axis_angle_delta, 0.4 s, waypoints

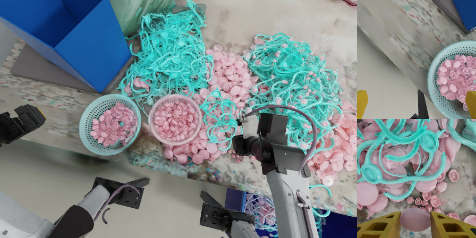R 295 -201 142, 30 8 -95, 36 -93 4, 26. L 160 450 310, 33 32 -89, 72 -69 1, 94. Camera 151 3 752, 27 6 -96, 22 -98 0

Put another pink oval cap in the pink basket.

right position: 2.1 15.8 -0.6; rotation: -0.20 0.07 0.98 29.5; gripper: 1.0
left position: 0.0 0.0 0.0; rotation: 0.69 -0.47 -0.55 0.1
